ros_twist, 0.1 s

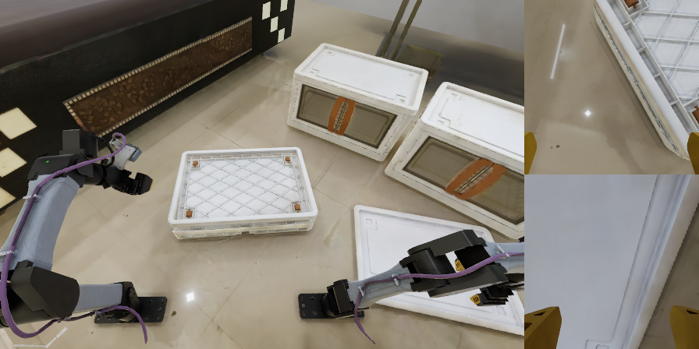R 31 -686 131, 0 -2 -100, -100 2 0, 67. L 329 303 248, 53 -25 -81, -41 -91 1, 93. Camera -114 -67 831, 61 -4 -79, -2 -100 3

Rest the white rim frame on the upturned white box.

right_twist: {linear: {x: -0.100, y: -0.017, z: -0.040}, angular: {x: 0.08, y: -0.01, z: -0.28}}
right_gripper: {position: 0.068}
left_twist: {linear: {x: 0.000, y: 0.000, z: 0.000}, angular: {x: 0.00, y: 0.00, z: 0.00}}
left_gripper: {position: 0.093}
